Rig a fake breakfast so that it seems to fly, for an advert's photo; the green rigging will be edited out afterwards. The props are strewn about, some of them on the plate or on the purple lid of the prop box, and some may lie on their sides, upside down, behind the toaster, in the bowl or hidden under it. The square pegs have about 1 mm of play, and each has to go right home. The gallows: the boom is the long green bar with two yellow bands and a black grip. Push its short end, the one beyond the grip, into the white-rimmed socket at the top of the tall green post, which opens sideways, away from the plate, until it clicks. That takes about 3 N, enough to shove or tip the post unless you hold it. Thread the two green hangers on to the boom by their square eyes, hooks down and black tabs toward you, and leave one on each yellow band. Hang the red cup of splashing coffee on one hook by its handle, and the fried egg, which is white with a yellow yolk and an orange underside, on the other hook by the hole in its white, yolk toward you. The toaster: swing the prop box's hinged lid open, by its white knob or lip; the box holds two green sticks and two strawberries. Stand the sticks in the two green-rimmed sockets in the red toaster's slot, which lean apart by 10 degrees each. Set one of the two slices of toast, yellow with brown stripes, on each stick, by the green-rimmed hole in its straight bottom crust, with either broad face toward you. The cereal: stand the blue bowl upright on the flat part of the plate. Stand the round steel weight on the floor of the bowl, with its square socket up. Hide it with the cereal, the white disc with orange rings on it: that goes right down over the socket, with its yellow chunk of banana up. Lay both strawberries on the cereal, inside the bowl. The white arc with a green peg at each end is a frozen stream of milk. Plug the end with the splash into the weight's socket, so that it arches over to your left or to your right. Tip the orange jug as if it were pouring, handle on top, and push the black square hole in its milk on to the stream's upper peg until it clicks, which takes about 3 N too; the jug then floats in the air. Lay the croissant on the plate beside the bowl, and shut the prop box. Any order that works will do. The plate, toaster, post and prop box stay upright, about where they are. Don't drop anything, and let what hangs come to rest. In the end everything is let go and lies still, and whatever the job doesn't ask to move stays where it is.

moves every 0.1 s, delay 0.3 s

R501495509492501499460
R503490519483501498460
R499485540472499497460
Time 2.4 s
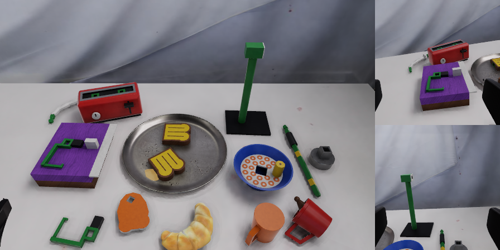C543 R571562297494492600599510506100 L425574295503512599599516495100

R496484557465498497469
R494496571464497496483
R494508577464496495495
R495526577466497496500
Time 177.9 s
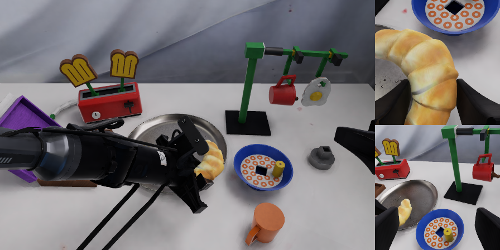C543 R560565317453533582588524541075 L507607336555570547553515416043

L491496576499450492490
L488505556495452492490
L486512539492455491490
L488518520490462492490
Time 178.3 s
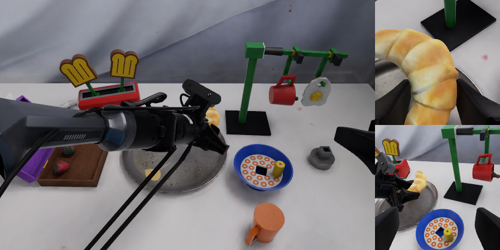C543 R560565317453533582588524541075 L508604366529563572586515452043

L490521508489466492490
L493523498488471493490
L496524492487474493490
L497517492491483495490
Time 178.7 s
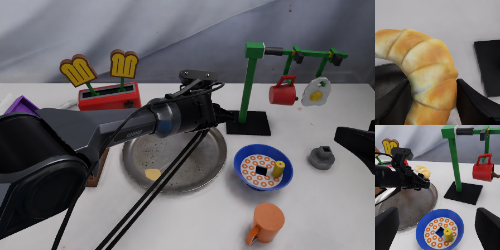C543 R560565317453533582588524541075 L505608376503567574599505491043

L498509494495491498490
L499503497498497499490
hold
hold
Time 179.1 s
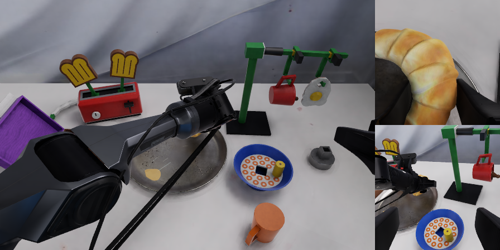C543 R560565317453533582588524541075 L504615374489576564598500518043

hold
hold
L500504500501497499490
L499508499501496498490
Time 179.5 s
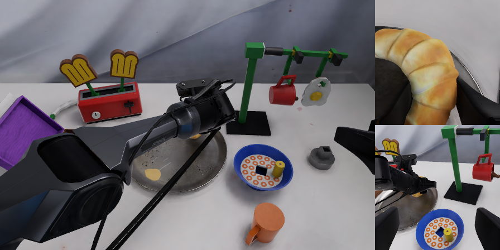C543 R560565317453533582588524541075 L504615374489577563598500518043

L500511498502496498490
L499512498502497499490
L499510500
L500509501
L501510501
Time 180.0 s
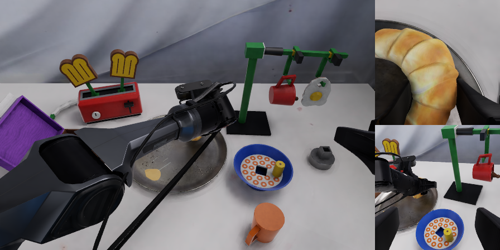C543 R560565317453533582588524541075 L504617373487576563597496524043

L501511501
L501511501
L501508501
L501506501
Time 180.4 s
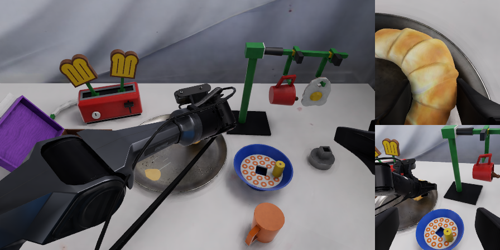C543 R560565317453533582588524541075 L503619373487576563597496525043

L501504501
L501503501
L501503501
L501504501
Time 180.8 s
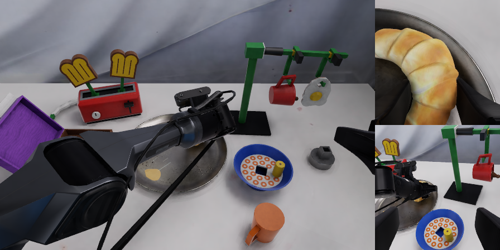C543 R560565317453533582588524541075 L503620373487576563597496525043

L500503501
L500502500
hold
hold
hold
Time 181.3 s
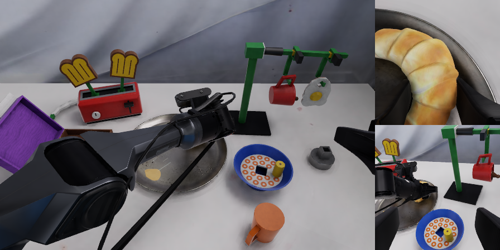C543 R560565317453533582588524541075 L504621373487576564597496524043

L500501500499499500522
L500501500499499500522
L501490492500499500518
L503479483
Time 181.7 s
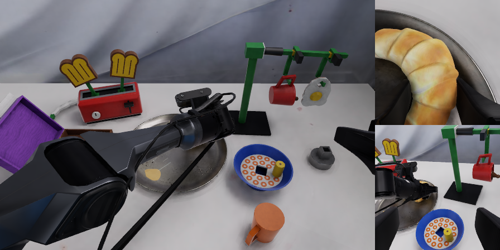C543 R560565317453533582588524541075 L504621373487575564597496523044

L503474474496500498500
L503472470493500497500
L503477457480503490500
L504483444468507483500
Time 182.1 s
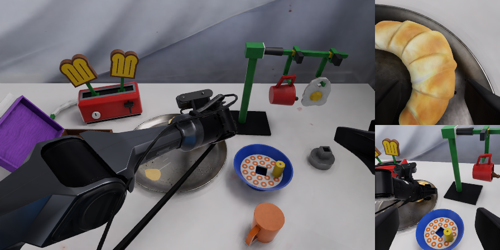C543 R560565317453533582588524541075 L505618369488576564597496523063

L516477434464513474500
L524469432465516468500
L528469444474515468500
L530472456481513469500
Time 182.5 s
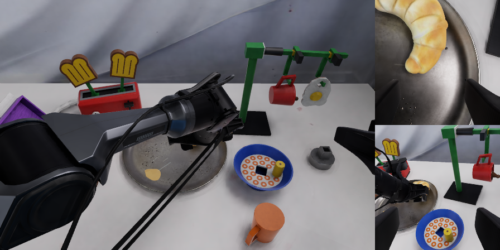C543 R560565317453533582588524541075 L508612355502589545597488520063

L525486472489508475500
L519496484494504479500
L513501494497500483500
L509501499499498485500
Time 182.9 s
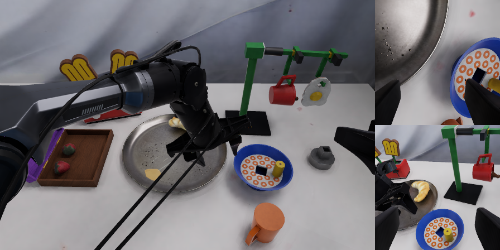C543 R560565317453533582588524541075 L515605337536592514592462513063

L505497502501498490500
L503493504502499493500
L502490504502499496500
L501490505501499497500
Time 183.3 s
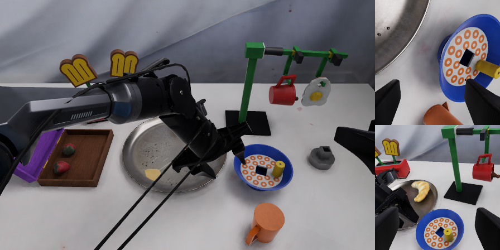C543 R560565317453533582588524541075 L519607332551585508584448515063

L501491504
L501492504
L501492503
L501494502
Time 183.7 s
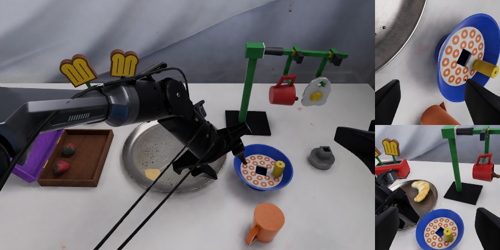C543 R560565317453533582588524541075 L520607333554584508583446515063

L501496502
L501498501
hold
hold
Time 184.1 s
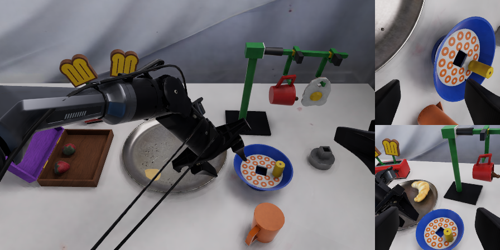C543 R560565317453533582588524541075 L520606333555583509582444516063

hold
L500500500500500500464
L500500500500500500464
L500501500500500500478
hold
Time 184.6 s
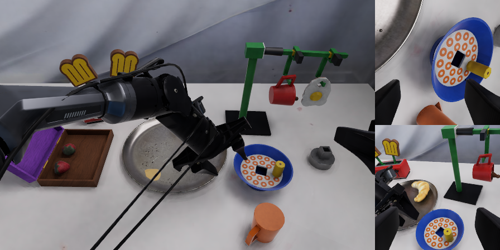C543 R560565317453533582588524541075 L520605333555583509581444515056

hold
hold
hold
L506508501501501500500
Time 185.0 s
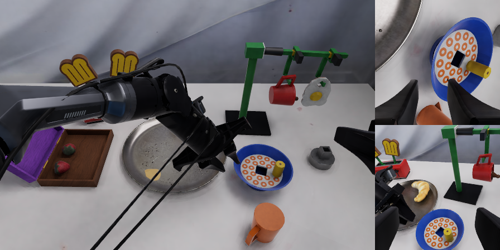C543 R560565317453533582588524541075 L520605333555583509581444515028

L511514502
L513517503
L512518501500502500500
L511516499
L509514499
L509513499
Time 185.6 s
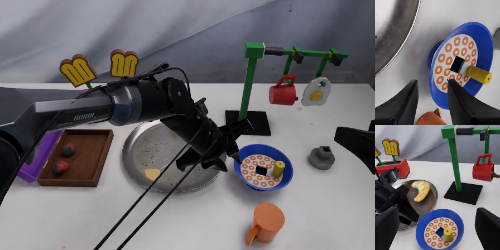C543 R560565317453533582588524541075 L522608335556582510581443514028

L508512499
L508512499
L508512499
L507510499
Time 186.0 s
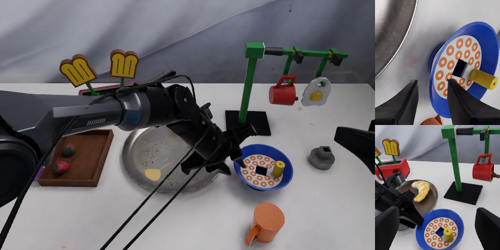C543 R560565317453533582588524541075 L524611335556582510581443513028

L505508498
L503506498
L503505498
L503505498
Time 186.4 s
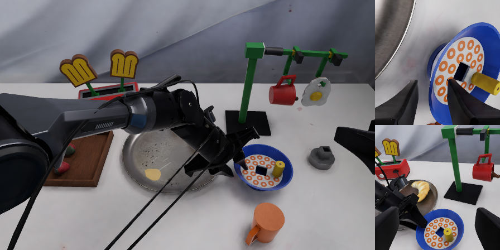C543 R560565317453533582588524541075 L526613336556582509581443513028

L503505498
L502505498
L501503499
hold
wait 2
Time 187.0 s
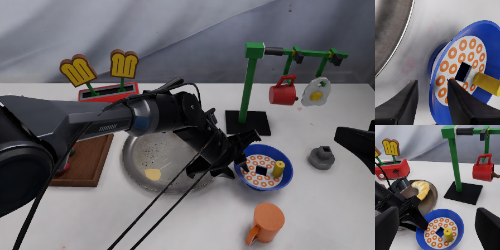C543 R560565317453533582588524541075 L526614335556582509581443513028

hold
L500500500500499500472
L500500500500499500472
L500500500500500500487
L499501499
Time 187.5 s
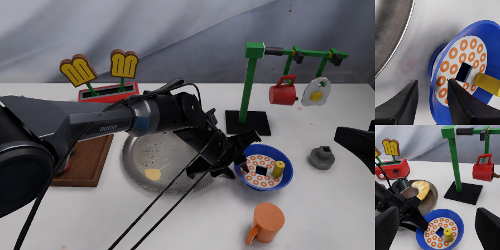C543 R560565317453533582588524541075 L527615335556582509581443513021

L498488499
L498474500
L495468501499499500498
L493464503
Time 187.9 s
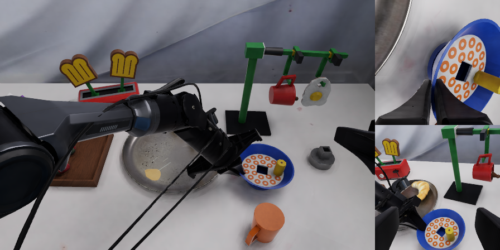C543 R560565317453533582588524541075 L527614335556582510581443513003

L488468506501498499498
L482474509502498500498
L460480516502493500498
L439483521501490500498
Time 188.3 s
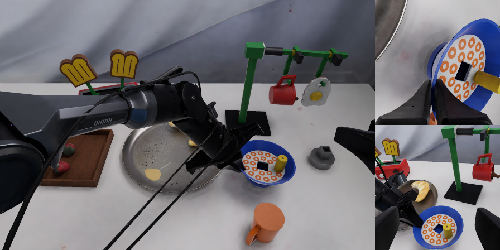C543 R560565317453533582588524541075 L526608335555583508581444515003

L424487521501487500498
L421488522502486499498
L425495515503486498498
L428502510503486498498
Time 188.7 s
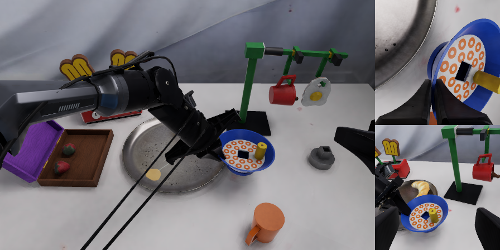C543 R560565317453533582588524541075 L509604340553584513581446524003

L441510504503488499498
L453514501502490500498
L473507502503494500498
L489499502503498499498
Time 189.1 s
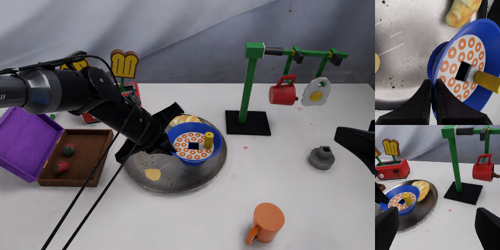C543 R560565317453533582588524541075 L484607343550584522575445537003

L497493502503500499498
L500491502
L500492501
L500492501
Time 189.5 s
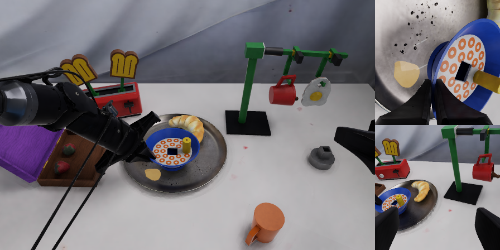C543 R560565317453533582588524541075 L478610343549584524574446540003

L500494501
L500496500
L499499500
hold
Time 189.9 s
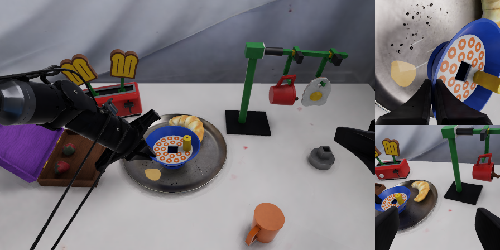C543 R560565317453533582588524541075 L478609343549583526574445539003

hold
hold
hold
hold
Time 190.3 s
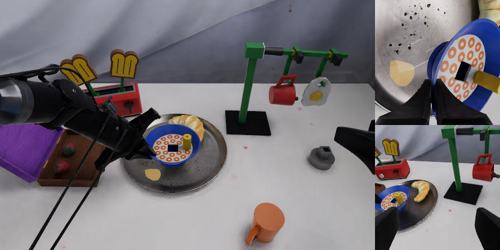C543 R560565317453533582588524541075 L478608343549583526574444538003

L501505500502500499498
L502509500503500498498
L502511500504501498498
L501511501503501499498
L501511501
L500513501
L500514500
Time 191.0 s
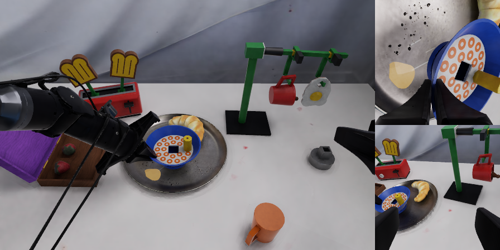C543 R560565317453533582588524541075 L478610343552580529572441535003

L500514499
L500511499
L500508499
L500506499
